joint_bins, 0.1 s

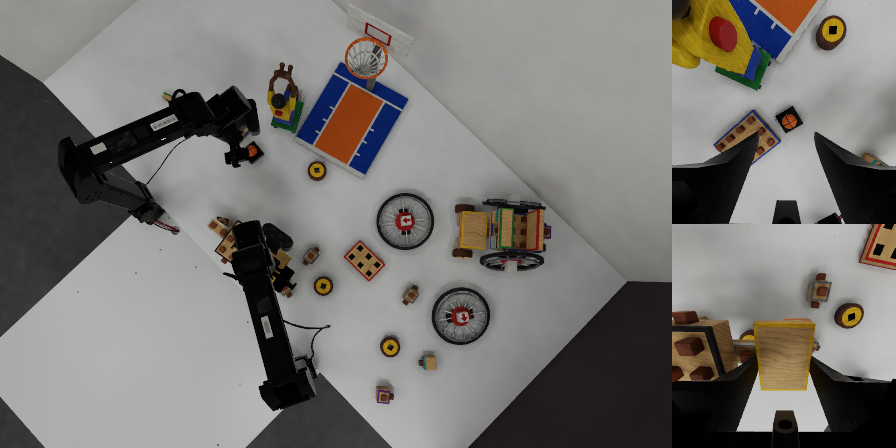R joints 63 92 82 -80 2 54, 135 -53 114, -3 -1 -100, 16 -99 1, 63. L joints -12 88 73 -60 5 24, 316 224 111, 20 -13 -97, -59 -81 -1, 69. Camera 244 -179 1233, 8 7 -99, 71 -70 0

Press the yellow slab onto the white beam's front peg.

128 121 120 128 128 107 63 128 128 128 128 128 128 198
